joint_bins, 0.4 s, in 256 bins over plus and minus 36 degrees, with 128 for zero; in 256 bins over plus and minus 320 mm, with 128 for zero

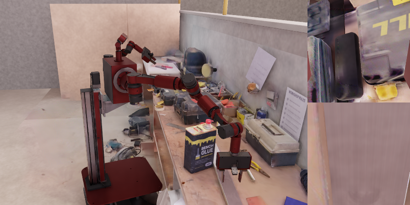R joints 4 35 35 35 57 73 28, 359 -967 66, 2 2 -100, -93 36 -1, 78. L joints 2 31 -40 -130 -66 99 -30, 497 496 383, 78 0 -62, -31 -86 -39, 52. Torso joints 569. Base. Head -20 38. Camera -416 -1912 901, 33 88 -34, 94 -35 0

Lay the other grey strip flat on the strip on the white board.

171 183 174 178 93 112 134 218 128 128 128 128 128 128 128 141 128 128 128 128 128 128
